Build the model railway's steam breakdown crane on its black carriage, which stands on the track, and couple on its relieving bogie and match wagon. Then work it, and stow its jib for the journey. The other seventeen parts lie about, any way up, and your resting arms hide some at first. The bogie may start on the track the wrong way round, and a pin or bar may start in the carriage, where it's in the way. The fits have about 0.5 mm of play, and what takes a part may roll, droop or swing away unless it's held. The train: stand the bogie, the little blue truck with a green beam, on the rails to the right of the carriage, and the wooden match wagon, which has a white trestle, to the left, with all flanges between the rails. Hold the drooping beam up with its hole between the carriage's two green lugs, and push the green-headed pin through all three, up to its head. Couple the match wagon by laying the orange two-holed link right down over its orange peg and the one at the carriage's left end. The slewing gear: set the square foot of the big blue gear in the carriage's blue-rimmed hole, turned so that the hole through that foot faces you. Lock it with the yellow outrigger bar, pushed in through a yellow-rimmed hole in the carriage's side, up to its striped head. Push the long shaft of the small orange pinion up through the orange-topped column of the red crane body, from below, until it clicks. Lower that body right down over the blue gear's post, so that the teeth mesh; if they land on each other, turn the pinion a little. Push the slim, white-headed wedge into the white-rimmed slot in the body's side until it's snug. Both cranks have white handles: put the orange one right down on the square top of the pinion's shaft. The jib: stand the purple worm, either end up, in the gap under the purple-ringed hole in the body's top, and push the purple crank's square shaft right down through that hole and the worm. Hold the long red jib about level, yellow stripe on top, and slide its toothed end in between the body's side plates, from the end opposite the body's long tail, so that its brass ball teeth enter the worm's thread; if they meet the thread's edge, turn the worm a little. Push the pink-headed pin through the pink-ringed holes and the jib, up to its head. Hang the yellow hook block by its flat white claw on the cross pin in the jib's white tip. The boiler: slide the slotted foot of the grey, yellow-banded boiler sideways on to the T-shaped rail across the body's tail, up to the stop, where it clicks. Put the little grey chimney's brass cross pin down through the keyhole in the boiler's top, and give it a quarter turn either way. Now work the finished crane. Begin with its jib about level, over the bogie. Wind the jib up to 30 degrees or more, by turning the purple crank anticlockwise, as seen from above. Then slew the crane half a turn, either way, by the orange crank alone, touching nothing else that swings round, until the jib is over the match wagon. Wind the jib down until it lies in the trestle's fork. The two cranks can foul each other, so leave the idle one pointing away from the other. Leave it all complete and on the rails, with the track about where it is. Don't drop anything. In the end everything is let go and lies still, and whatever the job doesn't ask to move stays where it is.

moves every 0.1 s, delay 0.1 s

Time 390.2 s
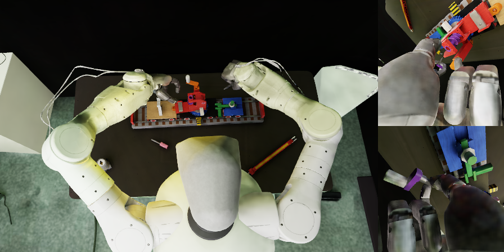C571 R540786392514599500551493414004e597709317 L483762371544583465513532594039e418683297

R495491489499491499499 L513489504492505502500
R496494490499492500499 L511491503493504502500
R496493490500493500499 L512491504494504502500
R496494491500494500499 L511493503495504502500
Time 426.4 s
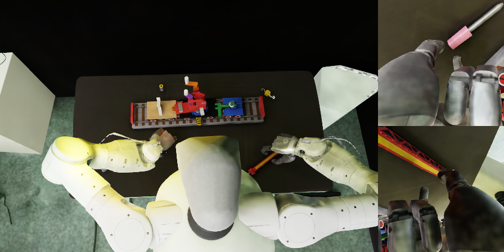C571 R583810317476595480563500422031e637708263 L469816331491600504545500589028e405707292

R502503499499501501500
R501504500
R501504499499501501500
R502503499e500502500
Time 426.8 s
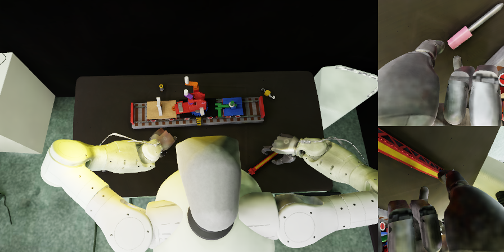C571 R583811317474594479562500421031e637708265 L469816331492600504545500589028e403709290

R502503500499501500500e500502499 Le493508493
R502504498 Le493508492
R501503499499501500500
hold
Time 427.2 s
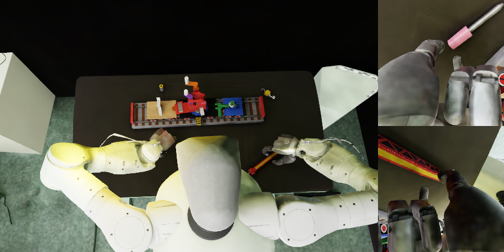C571 R584812317474594479561499420031e637708265 L469816331491600504545500589028e402711289

hold
hold
hold
hold
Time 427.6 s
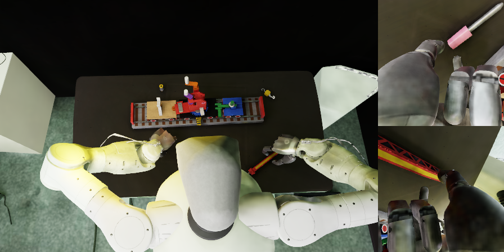C571 R584812317473594479560499420031e637708266 L469816331492600504545500589028e402711288

hold
hold
R500501500
R500503500
R500504500
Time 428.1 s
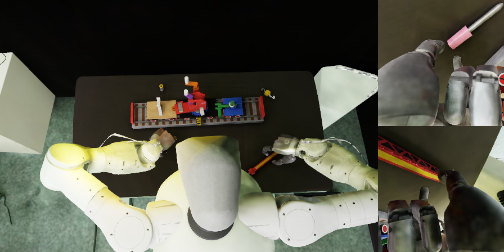C571 R584813317473594479560499420031e637708267 L469816331491600504545500589028e402711288

R500504500500501501500
R500503500
R499503499
R499504500
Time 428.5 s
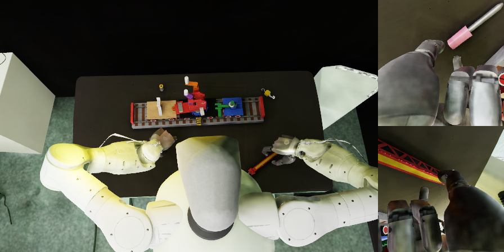C571 R584814317472594479560500420031e636708269 L469816331491600504545500589028e402711288

R500504500
R500504500
R499503500
R499503500
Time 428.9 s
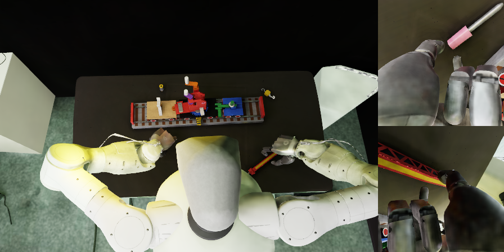C571 R584816317472594479560500420031e636708271 L469816331491600504545500589028e402711288

R500504500499501500500
R500504500
R499503500
R499503500
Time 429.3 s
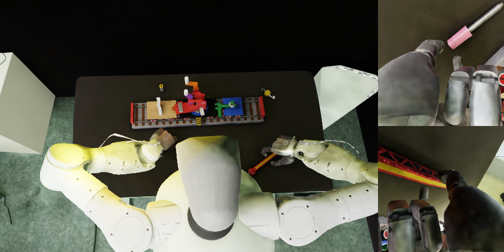C571 R584817317472594478559499419031e635708273 L469816331491600504545500589028e402711288

R500504500
R500504500
R499503500
R499503500
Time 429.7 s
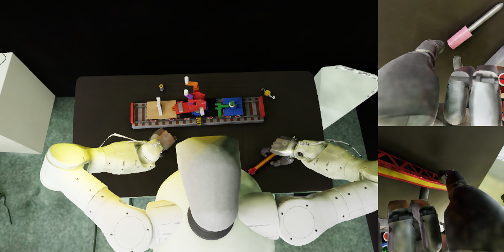C571 R583818317472594478559499419031e634708275 L469816331491600504545500589028e402711288

R500503500
R500503500
R499503500
R499503500
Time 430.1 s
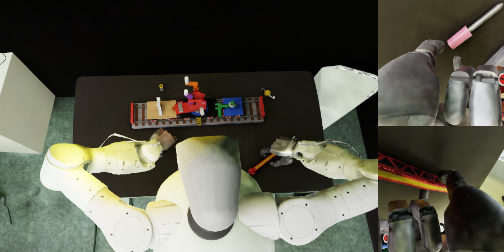C571 R583820317472594478559499419031e634708277 L469816331491600504545500589028e402711288

R500503501
Re498498507
hold
hold
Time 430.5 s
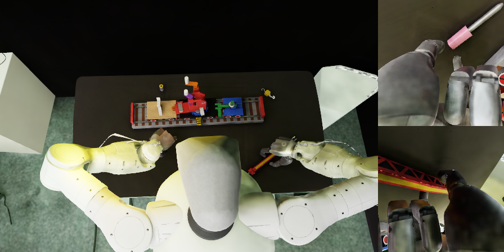C571 R583821317472594478559499419031e633708278 L469816331491600504545500589028e402711288

hold
hold
R500500499500500500475
R500500500500500500475
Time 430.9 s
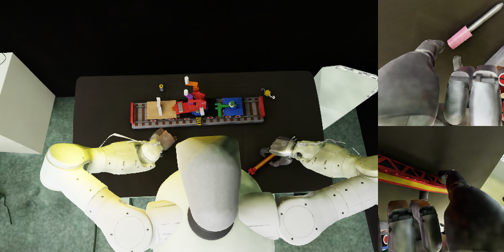C571 R583820317472594478559499419017e633708279 L469816331491600504545500589028e402711288

R500500500500500500491
hold
hold
hold
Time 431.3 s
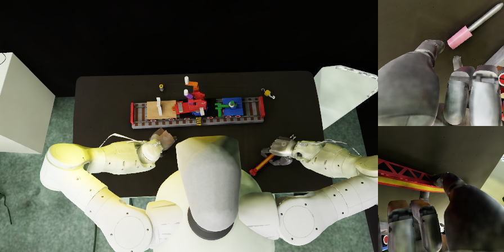C571 R583821317472594478559499419014e633708279 L469816331491600504545500589028e402711288

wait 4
L500501501
L499502501
L498503501
L498503502
L499503501e496507495
L499503501e495508494
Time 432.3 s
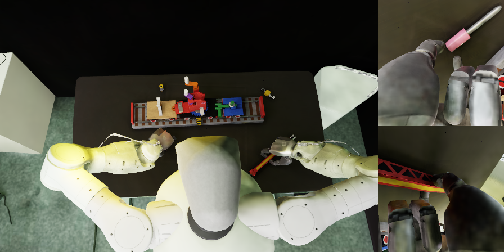C571 R583821317472594478559499419014e633708279 L469817332492600504545500589029e402712288

L497503501
L498503502500500499500
L498503502
L498502501
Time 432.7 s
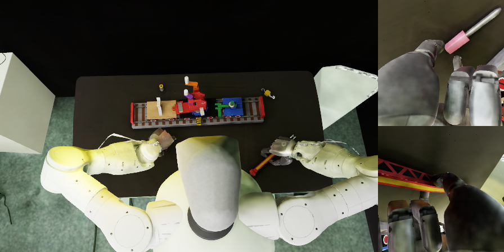C571 R583821317472594478559499419014e633708279 L468818332492600504545500589029e401714287

L499502501
L498503501
L498503502e497507495
L498503502e496508494
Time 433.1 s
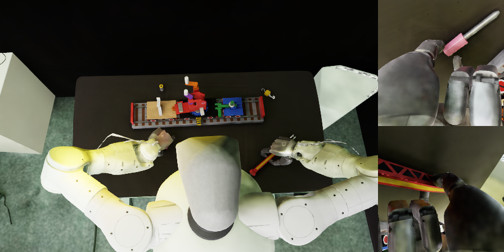C571 R583821317472594478559499419014e633708279 L467819333493600504545500589029e401715286

L498503501
L499503501
L498503501
L498503501
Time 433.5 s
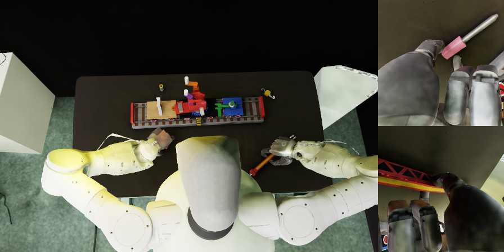C571 R583821317472594478559499419014e633708279 L466820333492600504545500589029e400717285

L499502501
L499502501
L499503501e498506496
L499503501e497507495
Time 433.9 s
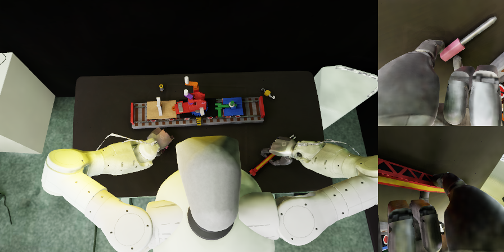C571 R583821317472594478559499419014e633708279 L466821333493600504545500589029e400717285

L497503501
L498501501
hold
hold
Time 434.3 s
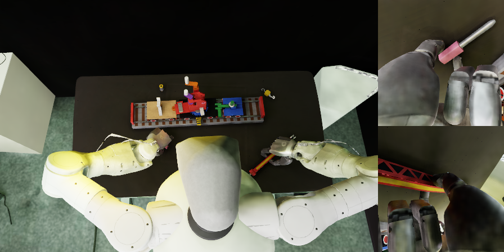C571 R583821317472594478559499419014e633708279 L465822334492600504545500589029e399719284

hold
L501500500500500500477
L501500500500500500477
L500500501500500500493
L500500501500500500495
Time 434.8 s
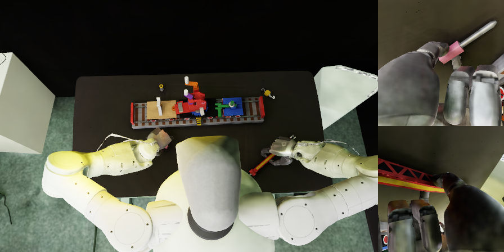C571 R583821317472594478559499419014e633708278 L465822334492600504545500589014e399718284

L500500500500500500495
L500500500500500500495
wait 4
R500488500 L500488500
R500475501 L500477500500501500490
R497465513502506498490 L506472501500509500490
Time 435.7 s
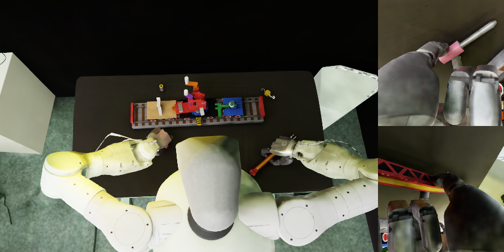C571 R583815317472594478559499419014e635708272 L465817334492600504546500589014e399716283

R494460524503511497490 L513471502500516500490
R491463534502510497490 L524469503501518500490
R489468538502508497490 L532468504501517500490
R492479527501505498490 L526478503501512500490
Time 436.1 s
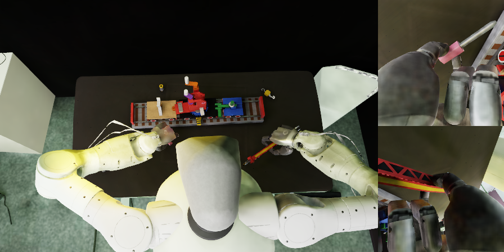C571 R579800330474595485547499412014e637708263 L475804335494600506566499575014e398711284

R495490515 L515488502501506500490
R497494512500502499490 L511492501500505500490
R497493512 L512492501500505500490
R496493511500502499490 L512492501500504501490
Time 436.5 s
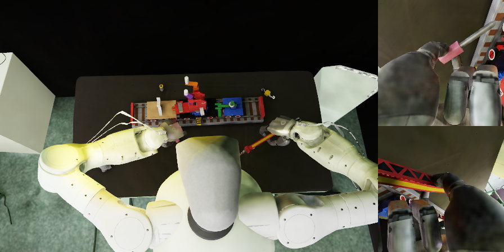C571 R577796336475596486544499410014e637706267 L481800336495600508572499569014e401708287

R496493511 L511492501500504501490
R496493511500502500490 L512492501500505500490
R498495509 L509494501500504500490
R497495509501501499490 L509494502500503500490
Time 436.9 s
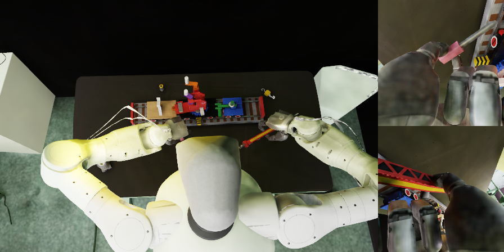C571 R575794340475596487542499409014e636704271 L485797337495600508576499564014e403707290

R496495511501502499490 L511494502500503500490
R496494512 L512493502500504500490
R496494512500502499490 L512493502500505500490
R496494511 L512493502501505500490
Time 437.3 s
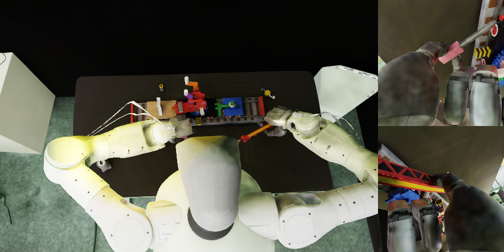C571 R573791345475596489539500408014e634702274 L490794338495600508580499560014e406706292

R496494511500501499490 L512493502501504500490
R496495512500502499490 L512493502500504500490
R497496509 L509495501500503500490
R497496509 L509495502500504500490
